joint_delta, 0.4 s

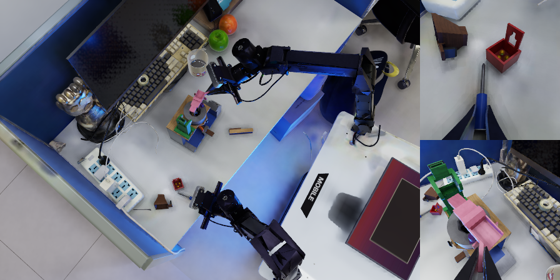R joints 16 110 96 -20 -30 -20, 507 -72 223, 53 67 -52, 78 -63 -2, 5. L joints -22 105 30 39 -24 -16, 389 234 13, 82 12 -57, 15 -99 0, 11. Camera 269 337 1332, 14 -23 -96, -86 -50 0

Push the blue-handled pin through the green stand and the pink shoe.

R523513519501518513495 L496456511442499495489
